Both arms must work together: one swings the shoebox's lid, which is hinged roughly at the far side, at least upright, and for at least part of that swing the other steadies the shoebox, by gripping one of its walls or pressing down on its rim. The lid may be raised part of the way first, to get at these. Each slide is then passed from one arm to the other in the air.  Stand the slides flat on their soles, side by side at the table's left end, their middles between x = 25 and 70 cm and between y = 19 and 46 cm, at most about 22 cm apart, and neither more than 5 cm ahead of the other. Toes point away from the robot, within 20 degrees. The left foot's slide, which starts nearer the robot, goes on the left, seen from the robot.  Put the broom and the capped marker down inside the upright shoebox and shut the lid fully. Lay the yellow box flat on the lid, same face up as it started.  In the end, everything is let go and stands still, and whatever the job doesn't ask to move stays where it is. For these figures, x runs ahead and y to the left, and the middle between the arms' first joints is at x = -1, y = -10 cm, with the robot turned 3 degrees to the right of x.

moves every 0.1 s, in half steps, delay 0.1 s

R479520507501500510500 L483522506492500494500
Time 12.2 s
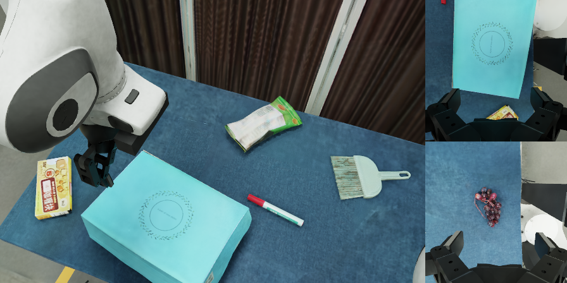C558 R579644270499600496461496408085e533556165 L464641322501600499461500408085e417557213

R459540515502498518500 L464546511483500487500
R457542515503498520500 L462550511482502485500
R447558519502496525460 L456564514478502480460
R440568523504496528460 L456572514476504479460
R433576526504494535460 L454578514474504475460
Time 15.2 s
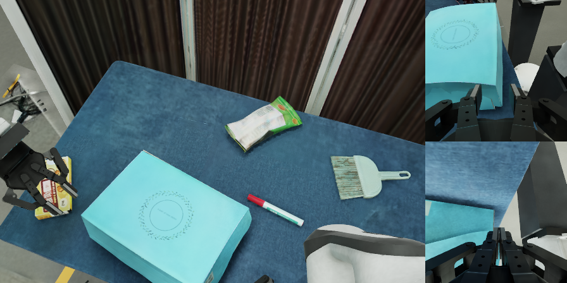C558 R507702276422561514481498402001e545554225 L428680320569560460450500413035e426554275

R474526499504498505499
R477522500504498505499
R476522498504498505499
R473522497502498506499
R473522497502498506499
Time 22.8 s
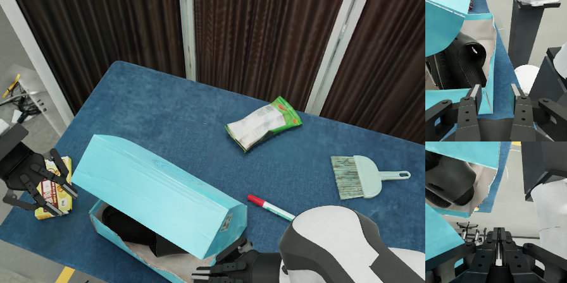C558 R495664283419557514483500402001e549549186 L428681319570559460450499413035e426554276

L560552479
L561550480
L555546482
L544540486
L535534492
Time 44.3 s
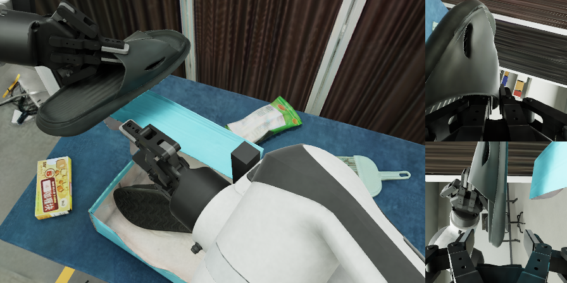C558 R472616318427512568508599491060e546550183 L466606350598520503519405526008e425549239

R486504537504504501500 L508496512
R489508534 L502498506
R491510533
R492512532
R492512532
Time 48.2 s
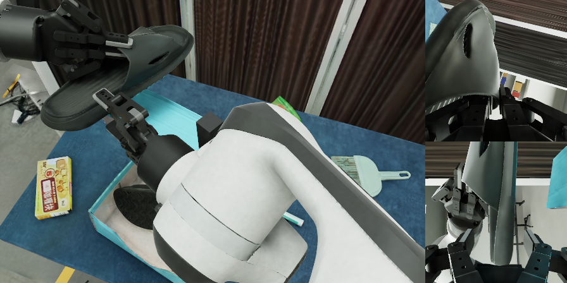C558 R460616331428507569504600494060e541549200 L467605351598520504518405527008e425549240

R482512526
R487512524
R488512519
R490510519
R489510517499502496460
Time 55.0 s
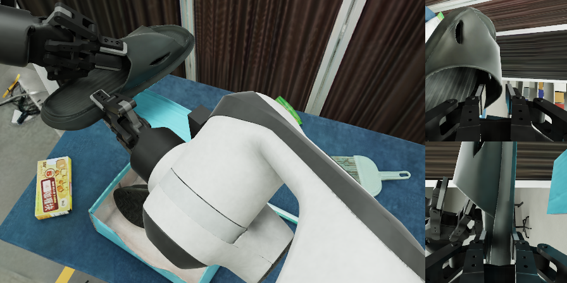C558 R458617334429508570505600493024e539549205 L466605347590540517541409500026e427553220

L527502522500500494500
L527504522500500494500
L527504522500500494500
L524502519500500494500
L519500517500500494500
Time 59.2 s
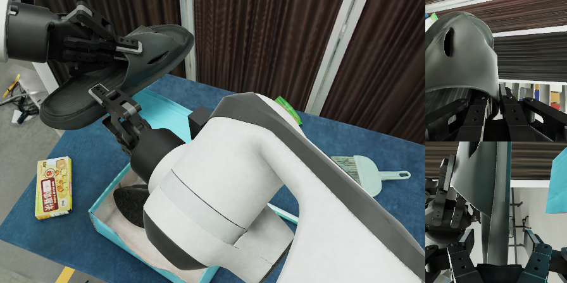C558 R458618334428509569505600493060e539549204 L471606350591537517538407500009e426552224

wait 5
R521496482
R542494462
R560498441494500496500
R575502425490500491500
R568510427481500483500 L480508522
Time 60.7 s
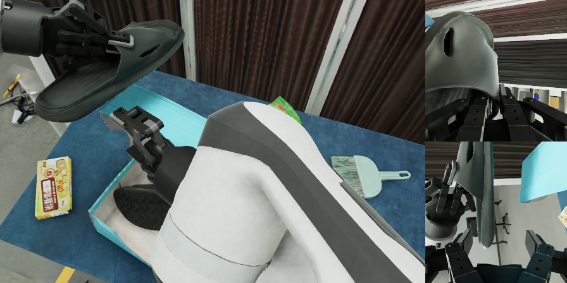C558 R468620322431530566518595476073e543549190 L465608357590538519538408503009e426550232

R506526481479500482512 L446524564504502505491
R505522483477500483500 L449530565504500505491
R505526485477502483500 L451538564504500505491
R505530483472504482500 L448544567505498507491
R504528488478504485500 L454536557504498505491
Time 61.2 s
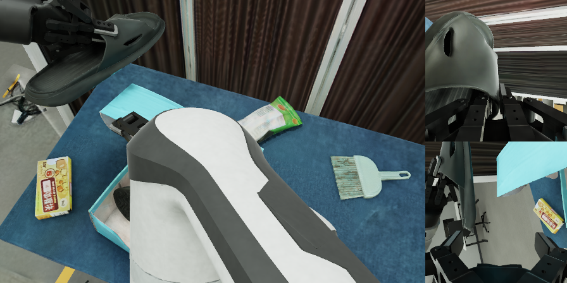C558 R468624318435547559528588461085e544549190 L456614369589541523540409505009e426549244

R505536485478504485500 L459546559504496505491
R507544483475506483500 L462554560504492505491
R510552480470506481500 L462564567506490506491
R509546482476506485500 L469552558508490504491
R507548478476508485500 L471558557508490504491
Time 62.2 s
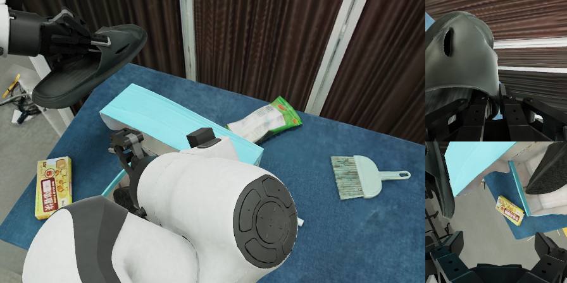C558 R467634313448571547536568436085e542549190 L446635384583545532544411510009e426550263

R513560476471512485500 L478578557508488504491
R512552479476510487500 L483564548508492504491
R512554479476512487500 L483570548508492504491
R513558478474514486500 L483572553508492504491
R515564478471516483500 L482580557508490504491
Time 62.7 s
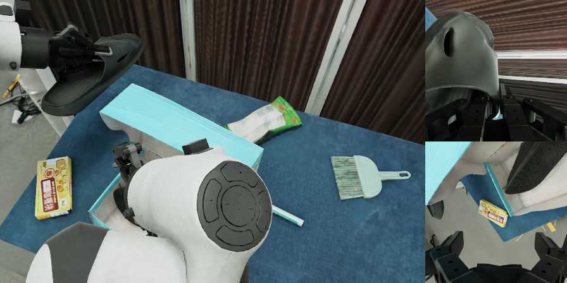C558 R468641309456581539535556425085e539549190 L443648390581546537544411512009e426553273

R515554482478512487500 L486568550508492504491
R516554484478514487500 L486572550508494506491
R516558486478518485500 L485576552508494506491
R517564483477520483500 L480582556508492506491
R515554488482516485500 L483568548506494504491
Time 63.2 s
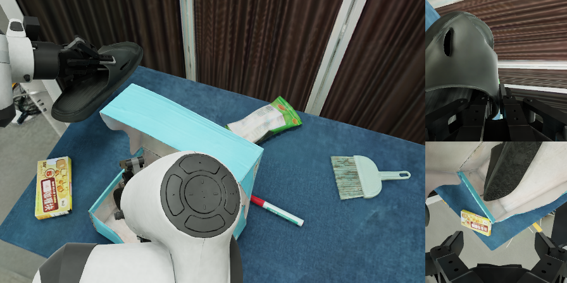C558 R469651305467589531530541414085e536549192 L441663397578546543544411514009e427558285

R518554490482518485500 L482574551506494504491
R523556492484520484500 L481576554508492504491
R525562491483524483500 L476584557508492506491
R521552493485518486500 L479570548508494506491
R530562496485524482500 L479576548506494506491
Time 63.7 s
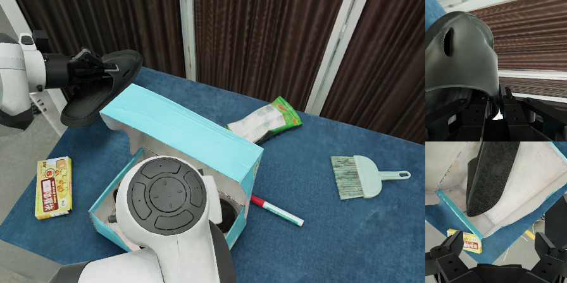C558 R472659303477594527522532408085e534549195 L439675403576546546544412515009e427564295

R540572499485530476500 L479578548508494504491
R536560500488526479500 L482562540508496504491
R542564504491528475500 L485564535508496504491
R546560511495528474500 L485560531508498504491
R543554512496524476500 L488550526508498504491
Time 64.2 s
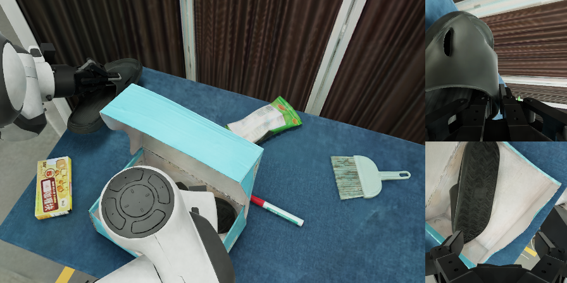C558 R479670303497597525508525403085e532550202 L437688408574546548545412516009e427572304

R541548515497522480500 L488544521506498504491
R537540514498518482500 L490536519508500504491
R535534515498516484500 L491530516508500504491
R530530513499514485500 L491526516507500502491
R525526510498510488500 L490522514507498502491
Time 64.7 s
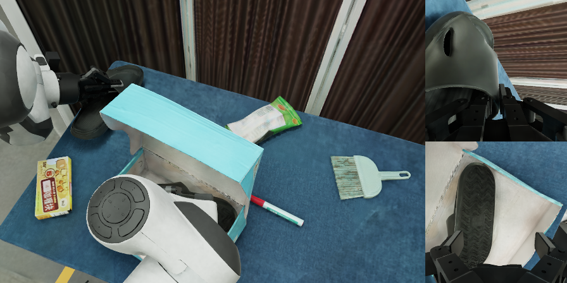C558 R485676305510596525500526403085e534551209 L437695409574547548545412516009e426576308

R520522508497508491500 L492516513507500502491
R517520507497506491500 L492510513507500502491
R520518508499506490500 L492504513507500502491
R520520508499506490500 L492502513507500502491
R522520507499506490500 L493500511507500502491
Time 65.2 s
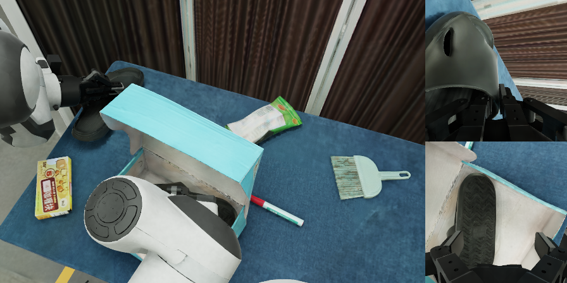C558 R488678306516595526496527404085e535551214 L437697409574547548545412517009e426578309

R519518506497506492500 L493502511507500502491
R515516505498504494500 L494502508
R512512504 L496502506
R512510504 L499502503
R511510502
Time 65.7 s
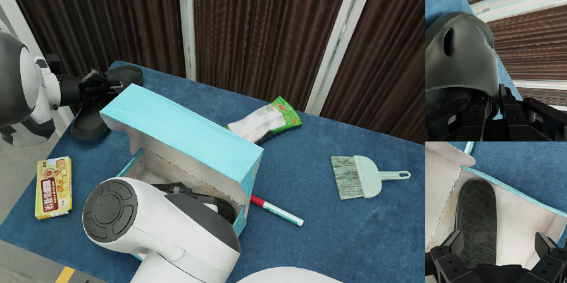C558 R489680307519595526494527404085e536552216 L436697410573546550546412514009e426578310

R512510504
R510510503
R505508502
R503504501
hold
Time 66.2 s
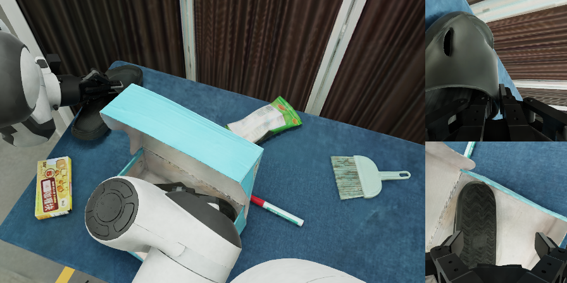C558 R491681307521595524494526404085e537552218 L436697411573546550546412514009e425579310

hold
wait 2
L502506499501500502491
L502516499499500504491
L504524501500500506491
L504532501501500508491
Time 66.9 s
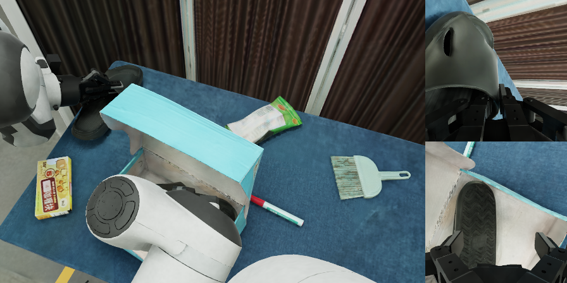C558 R491681307521595524494526404085e537552218 L436698410573546550546412513009e426579310

L503528501501498508491
L501522502498498507491
L501514504498498507491
L499508504500500506491
L499506504499500504516
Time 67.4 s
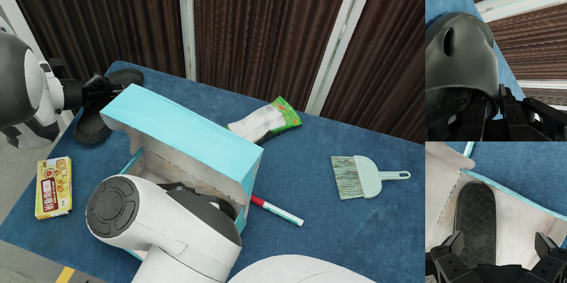C558 R491681307521595524494526404085e537552218 L437701410573547550547413513009e426580311

L499506504499500504516
L501506502499500504515
L501506502499500503507
L500506500
L497506499
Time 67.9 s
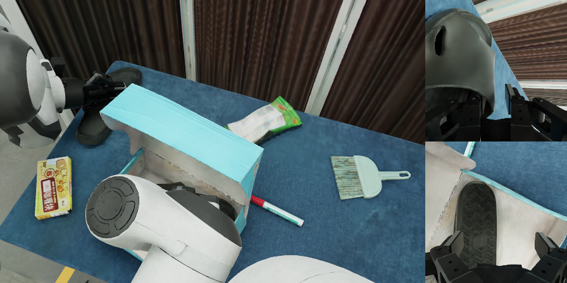C558 R491681307521595525494526404085e537552218 L437701411572548550549414513025e426580311

L497506497
L497504499
hold
hold
hold
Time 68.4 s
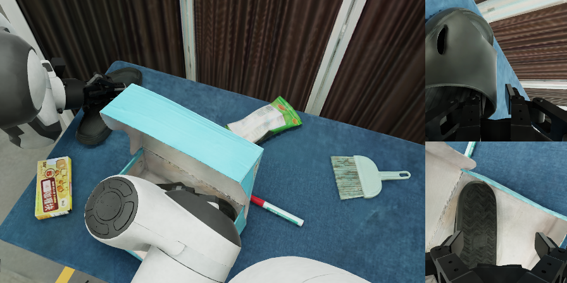C558 R491681307521595525494526404085e537552218 L437702411572549550549414513025e426580311

L490492491
L483486481
L475480471
L474472463
L474462452
L475450443
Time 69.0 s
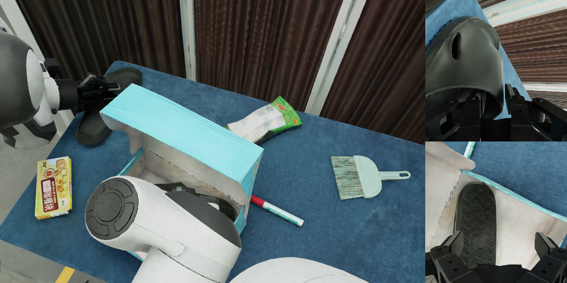C558 R491681307521595525494526404085e537552218 L432702410570550552550415515025e426579311

L478440438501504496500
L479436435501506496500
L491446444501506496500
L502458453500506494500
L512470462500506494500
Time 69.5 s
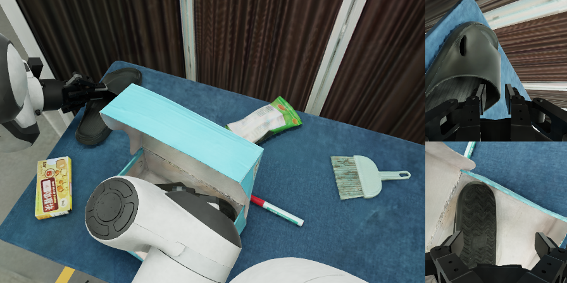C558 R491681307521595525494526404085e537552218 L426696405569550552551415515025e424575306

L516478467498506494500
L515480469498506494500
L515480469499506496500
L510480475501506496500
L507484483
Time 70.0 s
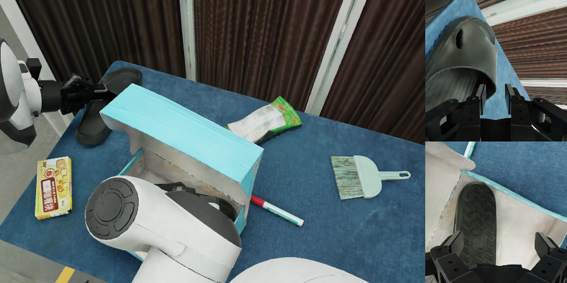C558 R491681307521595525494526404085e537552218 L427694403570550551550415514025e424573305

L501490491
L499496496
hold
L501504504
L501506504
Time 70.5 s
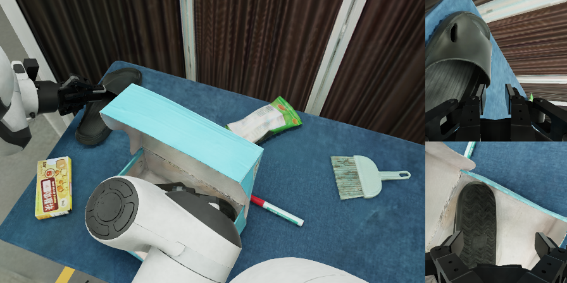C558 R491681307521595525494526404085e537552218 L427692400572548550549414513025e423571303

L499506504
L498504505
L498504505
L498504505
L498504505
L498504505
R479500512502500499500 L501500474498508501500
R457498524504500501500 L504494446496518501500
R453498529 L506490439496518501500
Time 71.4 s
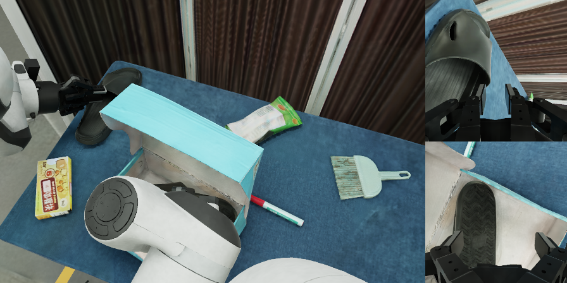C558 R490681307521595525495527404085e537552218 L428692399573549548550414513025e423571302

R441502538506502500500 L506480421496520499475
R433506543506504500500 L508470408496524499475
R424510548507504502500 L512464396496528499479
R436512542503504503500 L508466416497520499488
R436520546501504504500 L510464416498520501500
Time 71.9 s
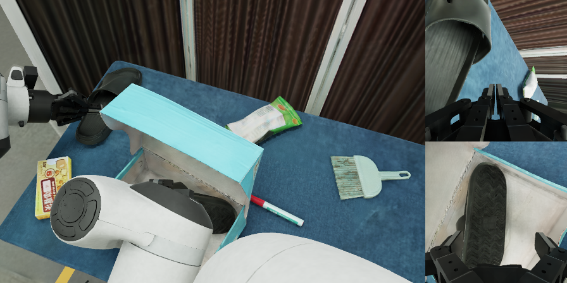C558 R479679312521593531497532405085e537555226 L429691385579551533552415507001e422568299

R437526550 L514464408498524501500
R428530555 L516462397496528499500
R440528547499506503500 L513466417497522499500
R447534553497504503500 L513466417497522499499
R456536560495504504500 L515468410498524501499
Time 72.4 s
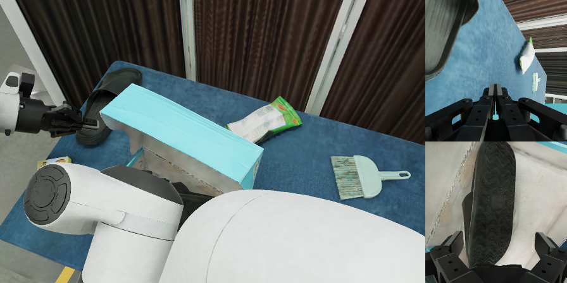C558 R469681317520593530498531405085e536560237 L430687370583553518553415502001e421564293

R458540568493504505500 L517466398498528501499
R466534559494504502500 L514470419498522501499
R470532553 L515470416497522499499
R474528547496500499500 L517470411497524499499
R476524547 L520472400497528499499
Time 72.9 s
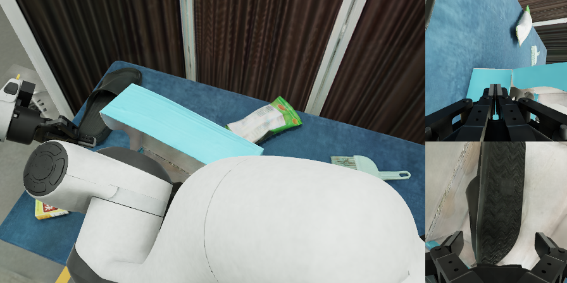C558 R465686324518595526496528404085e535566246 L432684356585553502553416495001e421560288

R481518541498500501500 L516476420500520500499
R486514533 L517478417500522500499
R490510527 L519480410498524501499
R495508521 L521482399496528499499
R497506520 L518484419498520501499
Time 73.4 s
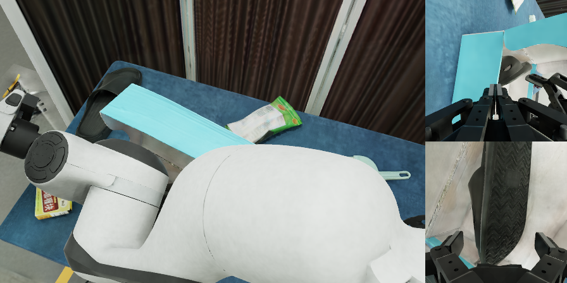C558 R463688326517595525496526404085e534569249 L434683342584553488552416489001e421558283

R497506520 L519488423500518500499
R495506517 L519490428500518500499
R495506510 L519492428500518500499
R496504506 L517492435500516500499
L516492443500514500499
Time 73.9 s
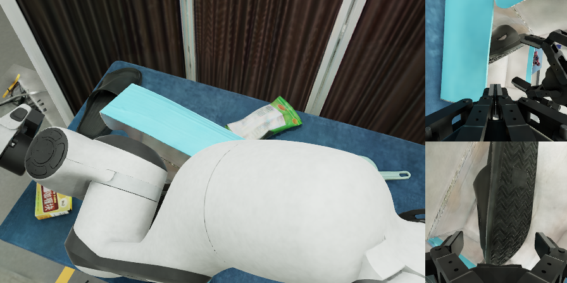C558 R463688329518595526497527404085e534570251 L436683329581553476551415485001e422556279

L514490461502508499499
R499496496 L512490468502508499499
R501496496 L511492471502506499499
R501496496 L509492471502506499499
R503496497 L511492471502506499499
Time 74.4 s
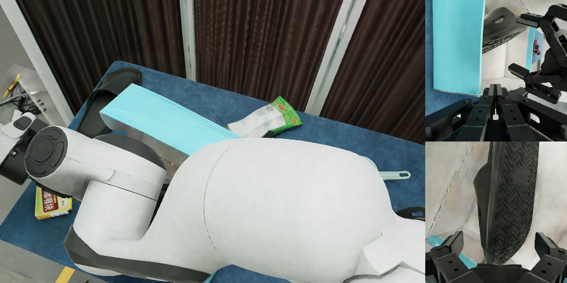C558 R462689329518595525496526404085e534571252 L437683322579553471550415482001e422555277

R503496497 L511492471500506500499
R504498499 L511492471500506500499
R504498499 L510492475
R504498499 L509492482
R504498499 L508492487
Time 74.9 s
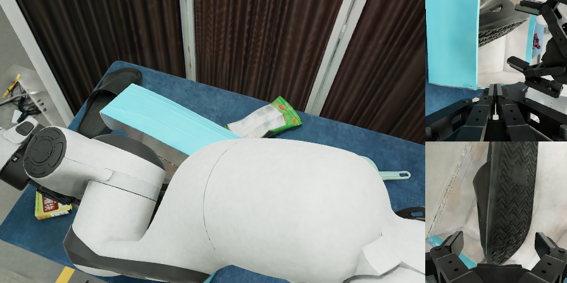C558 R462689329518595525496527404085e534571252 L437684319579553468550415482001e423554276

R504498499 L507490491
R504498499 L506490492
R504498499 L506490492
R504498499 L506492494
R504498499 L504494494
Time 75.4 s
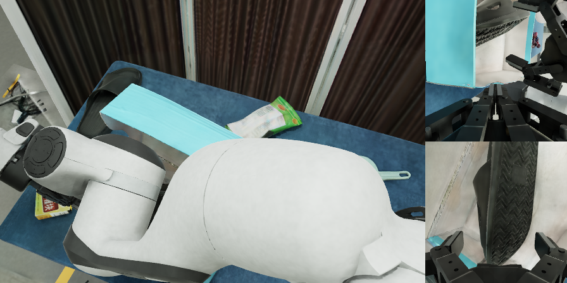C558 R462688329518595525496527404085e534571252 L438683318578553468549415481001e423554275

R503498497 L501498497
R503500497
hold
L499504503
L499504503
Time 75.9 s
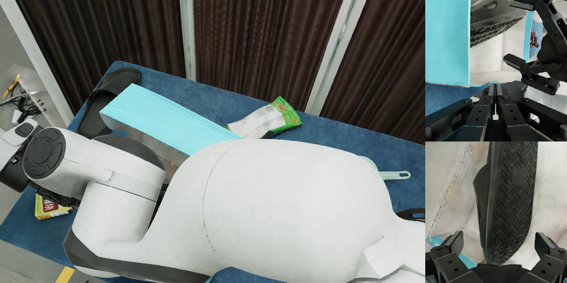C558 R462688329518595526496527404085e534571251 L438682317579553468549415481001e423553273

L499504503
L499504503
L499504503
L499504503
L499504503
R502522506497502499500 L499522504
R505544513 L501540508501502502499
R506556517 L501548508
R505564520 L503550509
R496564518497500499500 L504544511
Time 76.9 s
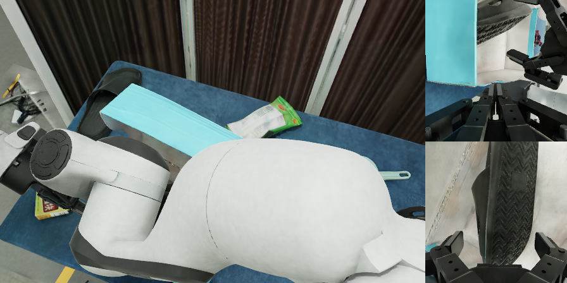C558 R465691329520595525495526404085e534572252 L438685317578554467550416480001e423554275

R488558521 L503540516
R485554522 L504530518
R483552525 L503520520
R483540523 L505516520
R482530521 L505516520
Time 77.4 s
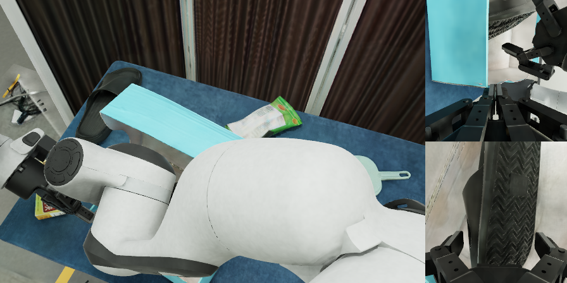C558 R467699330522595524495525403085e534575256 L438689316577554466550416480001e423556279

R479522512501500504485 L505516520
R478516504501500504485 L505516520
R478514497501498504474 L503516520
R479516488501498502484 L502516518
R481516490501498502460 L502516518
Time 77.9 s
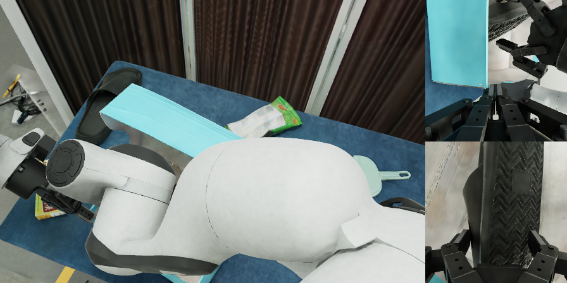C558 R466700331521595524495526404061e533576256 L438689316577554466550416480001e423556279

R486518490501500502460 L502516518
R488518491501500502460 L502516518
R491522493499500503460 L502516518
R490526495499500503460 L502516518
R490526497499500503460 L502516518
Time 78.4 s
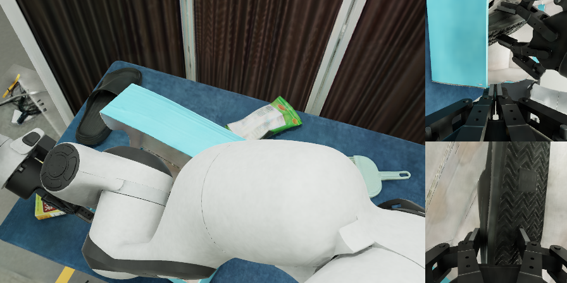C558 R466699330521594525496527404043e533575255 L438689316577554466550416480001e423556279

R490526497499500503460 L502516518
R490526497 L502516518
R490526497 L502516518
R490526497 L502516518
R490526497 L502516518
R485514493499496503490 L502516518
R481502490499492503490 L502516518
R478490485497488503490 L502516518
R475480483497486503460 L502516518
R474466482497484503460 L502516518
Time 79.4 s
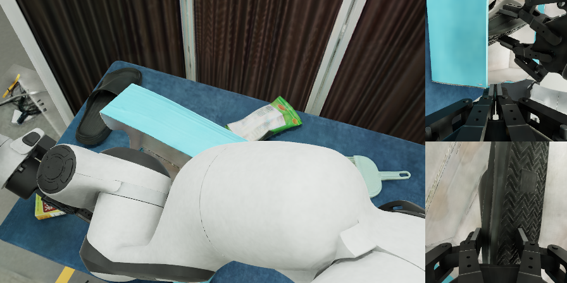C558 R465697329521594526498528404039e533574254 L438689316577554466550416480001e423556279

R477452478497482503462 L502516518
R482434479497484503465 L502516518
R487420481496486501467 L502516518
R493412486496490501470 L502516518
R498416488497492499470 L502516518
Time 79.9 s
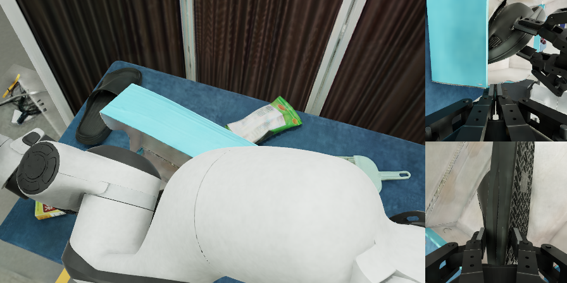C558 R460688325518595527504527404030e533569249 L438689316577554466550416480001e423556279

R501424491497494499470 L502516518
R501438491497494499490 L502516518
R504454492497494497490 L502516518
R506464492495496498490 L502516518
R504472492495496498490 L502516518
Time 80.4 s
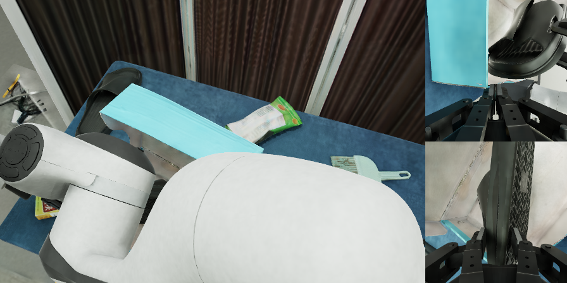C558 R460676324517594528505528404030e534564242 L438689316577554466550416480001e423556279

R502474493495496498490 L502516518
R502474495495496498490 L502516518
R502472495495496498490 L502516518
R501470496 L502516518
R501476496 L502516518
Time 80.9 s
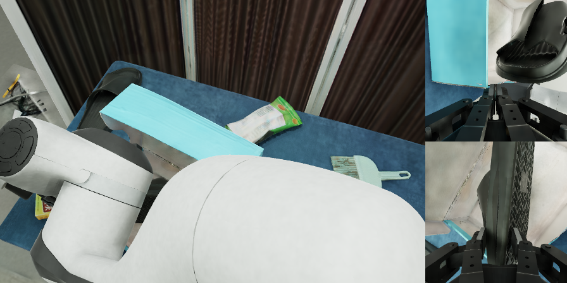C558 R460673324517595528505527404030e534562240 L438689316577554466550416480001e423556279

R499480498 L502516518
R499486498 L502516518
R499490498 L502516518
R499492498 L502516518
R499492498 L502516518
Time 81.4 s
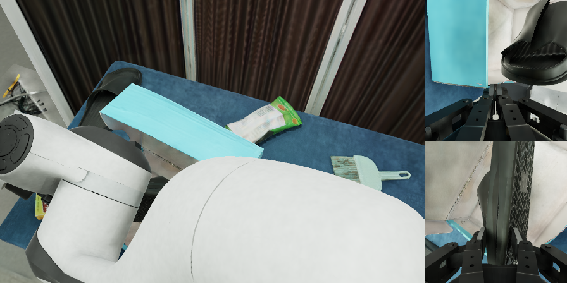C558 R460671324517595528505527404030e534562239 L438689316577554466550416480001e423556279

R500492500 L502516518
R499492503 L502516518
R497494503 L502516518
R497496503 L502516518
R497500503 L502516518
